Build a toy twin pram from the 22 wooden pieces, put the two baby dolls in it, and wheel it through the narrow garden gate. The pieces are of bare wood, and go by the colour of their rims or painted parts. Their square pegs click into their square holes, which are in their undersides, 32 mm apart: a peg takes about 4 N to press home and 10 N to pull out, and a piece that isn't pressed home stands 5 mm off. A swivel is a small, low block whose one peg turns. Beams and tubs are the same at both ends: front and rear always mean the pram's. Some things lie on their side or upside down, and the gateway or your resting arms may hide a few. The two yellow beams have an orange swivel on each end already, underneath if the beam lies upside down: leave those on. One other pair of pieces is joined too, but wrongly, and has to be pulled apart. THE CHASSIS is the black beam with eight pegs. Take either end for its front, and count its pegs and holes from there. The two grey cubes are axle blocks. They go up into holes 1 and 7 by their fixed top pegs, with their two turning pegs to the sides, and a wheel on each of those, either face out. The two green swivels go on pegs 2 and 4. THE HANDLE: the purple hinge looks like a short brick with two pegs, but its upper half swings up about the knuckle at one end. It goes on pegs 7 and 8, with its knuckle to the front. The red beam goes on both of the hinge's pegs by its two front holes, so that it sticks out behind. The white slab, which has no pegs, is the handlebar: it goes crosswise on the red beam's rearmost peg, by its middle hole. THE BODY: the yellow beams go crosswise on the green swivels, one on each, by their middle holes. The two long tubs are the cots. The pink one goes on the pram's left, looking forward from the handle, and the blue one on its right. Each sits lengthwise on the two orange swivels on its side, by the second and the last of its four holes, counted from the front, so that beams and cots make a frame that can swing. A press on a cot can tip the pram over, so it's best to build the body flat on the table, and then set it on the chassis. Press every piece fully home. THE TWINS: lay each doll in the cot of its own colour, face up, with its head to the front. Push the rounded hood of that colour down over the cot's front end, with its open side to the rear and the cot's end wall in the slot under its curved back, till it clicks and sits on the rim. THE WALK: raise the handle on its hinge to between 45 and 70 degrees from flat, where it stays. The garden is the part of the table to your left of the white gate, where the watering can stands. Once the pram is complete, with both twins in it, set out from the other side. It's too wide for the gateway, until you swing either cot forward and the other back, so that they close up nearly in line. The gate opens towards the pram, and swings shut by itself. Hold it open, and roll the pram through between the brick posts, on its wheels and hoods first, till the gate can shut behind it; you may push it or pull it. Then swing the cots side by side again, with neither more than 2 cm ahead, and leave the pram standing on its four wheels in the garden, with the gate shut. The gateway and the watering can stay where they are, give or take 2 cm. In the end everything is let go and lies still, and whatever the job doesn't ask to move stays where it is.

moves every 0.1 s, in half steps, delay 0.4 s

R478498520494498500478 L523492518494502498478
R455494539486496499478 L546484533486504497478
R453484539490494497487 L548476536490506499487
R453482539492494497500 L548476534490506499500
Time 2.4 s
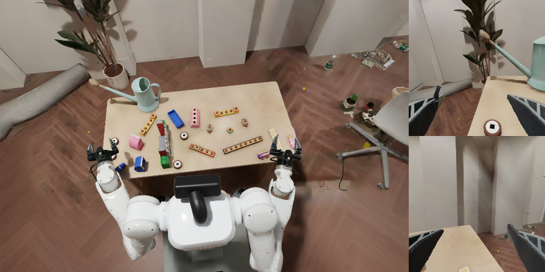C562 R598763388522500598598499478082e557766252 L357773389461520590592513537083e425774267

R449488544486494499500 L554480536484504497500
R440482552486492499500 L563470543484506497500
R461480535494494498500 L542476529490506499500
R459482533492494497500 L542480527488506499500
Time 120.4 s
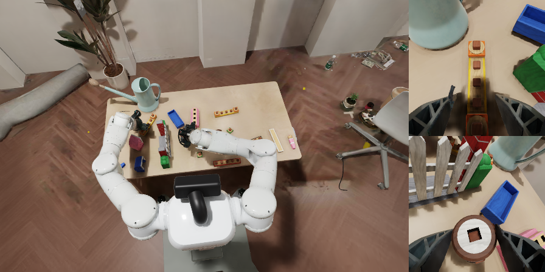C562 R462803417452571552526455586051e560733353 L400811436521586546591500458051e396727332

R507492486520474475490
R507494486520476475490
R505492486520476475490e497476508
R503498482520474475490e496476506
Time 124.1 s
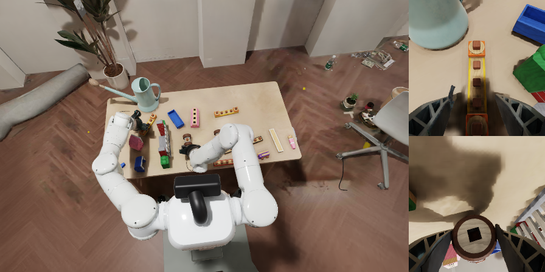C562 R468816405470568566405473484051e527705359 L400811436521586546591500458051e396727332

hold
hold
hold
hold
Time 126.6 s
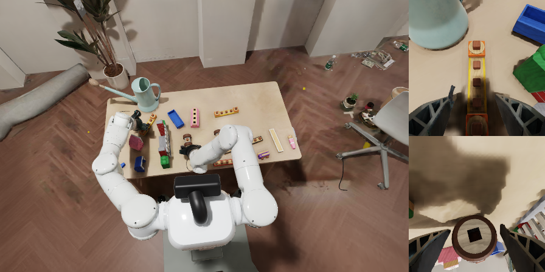C562 R468818405470568567405473485065e527707359 L400811436521586546591500458051e396727332

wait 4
R500464500
R500428500
R514418501489508507500
R530430502477518510500
R554458506475524512500
R566480507477524512500
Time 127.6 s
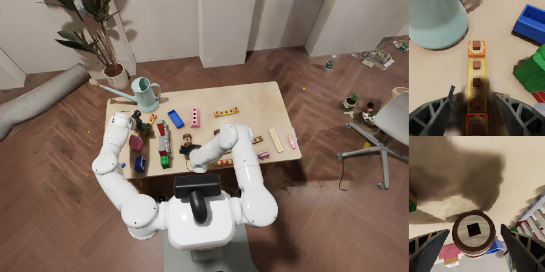C562 R469814405471568567405474485066e529704359 L400811436521586546591500458051e396727332

R554496500481516507500
R552498502483516507500
R562500499479520509500e575500491
R554500502483516507500e563502493
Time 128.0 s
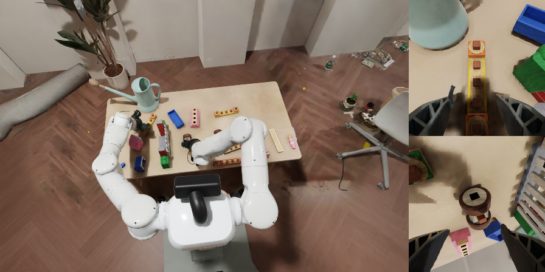C562 R478804405475577559406466504066e541693359 L400811436521586546591500458051e396727332

R554500502483518507485
R562504497477522506485
R552500502484518505491
R552498504486518505500
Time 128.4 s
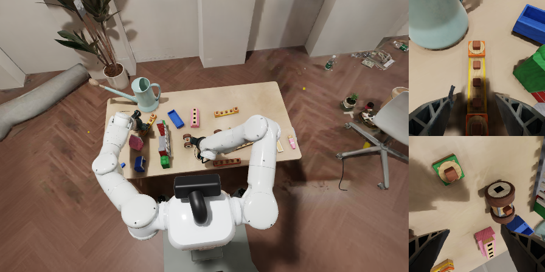C562 R489804405478582552409463519066e553691358 L400811436521586546591500458051e396727332

R564502501480524505500
R554500506486520505500
R554498506488520503500e543506485
R564502501482524503500
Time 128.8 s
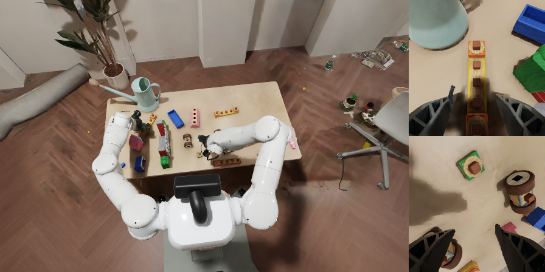C562 R499805404481588543413464535052e562691356 L400811436521586546591500458051e396727332

R550500504486520503500
R552500506486520503500
R564502501482524503500
R554500506488520501500
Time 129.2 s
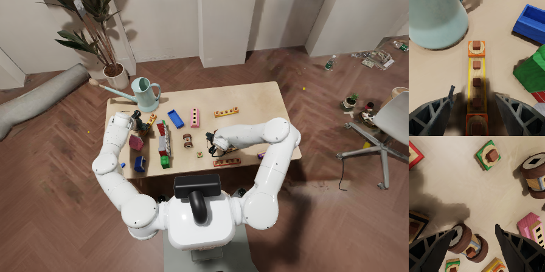C562 R511805404485593534421468553052e570691353 L400811436521586546591500458051e396727332

R554500504486520499500
R564502501482524499500
R554500508488520499500e527512488
R554502504488520499500e525514488
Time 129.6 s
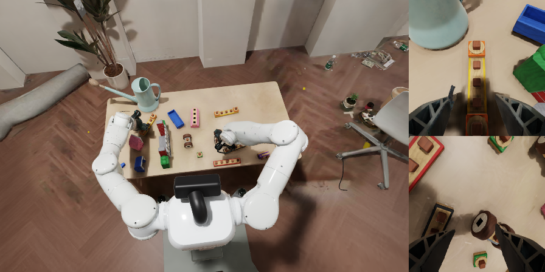C562 R521806404488596527429473565052e575692351 L400811436521586546591500458051e396727332

R562504501484526499500
R554502504488522499500
R546506503490518497500
R544512497488518497500
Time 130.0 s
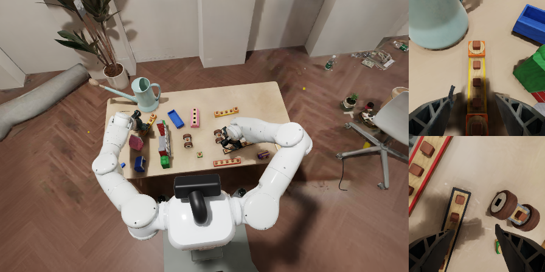C562 R532806404493598518439481577052e579693349 L400811436521586546591500458051e396727332

R546512501488518497500
R534510500490514497500
R520514501494510498500
R508520499496506498500
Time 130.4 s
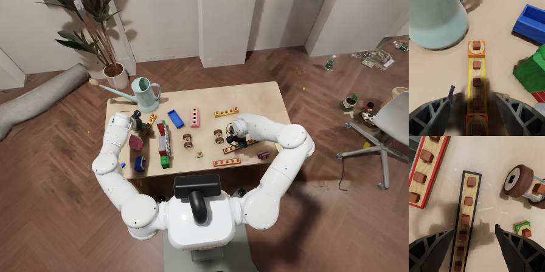C562 R543807404497600509452491587052e581695348 L400811436521586546591500458051e396727332

R504522498496506498500
R502518498496506500500
R500516500496506500500e500520504
R502516500
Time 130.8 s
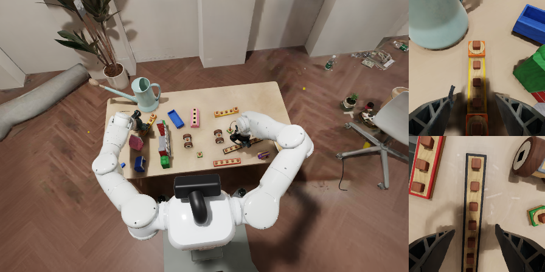C562 R548810404499600504459496591052e581697348 L400811436521586546591500458051e396727332

R502516500498504500500
R504512498
R500506500
hold
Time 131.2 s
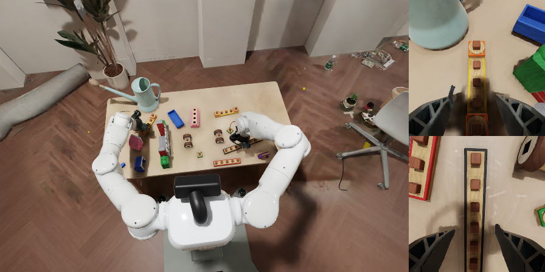C562 R548813404499600501463499593052e580700349 L400811436521586546591500458051e396727332

hold
hold
R498506502
R498512502
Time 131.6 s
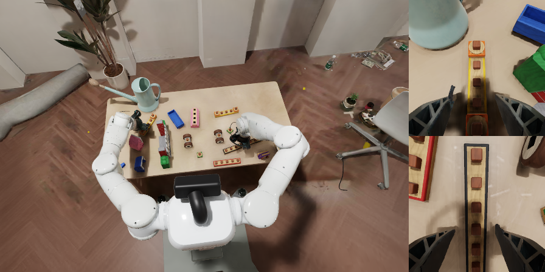C562 R549815404500600500464500593052e579701350 L400811436521586546591500458051e396727332

R498510500
R498510500498500500500
R498512500
R498510500
R498512500
